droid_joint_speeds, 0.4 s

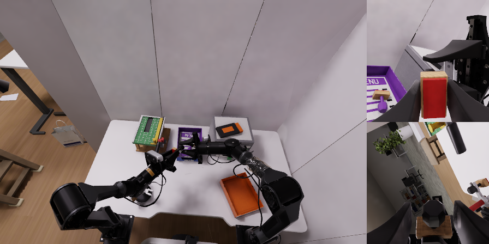R joints 25 101 -65 85 53 0, 309 34 254, 10 94 -32, -44 -25 -86, 42. L joints -41 80 -19 -1 -58 -29, 281 70 263, 78 -63 -1, -54 -67 50, 24. Camera -99 12 972, 62 4 -79, 8 -100 2

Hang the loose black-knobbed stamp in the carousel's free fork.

[0.00, -0.01, 0.01, 0.00, 0.00, -0.01, 1.00, 0.00, 0.00, 0.01, 0.00, 0.00, 0.01, 1.00]
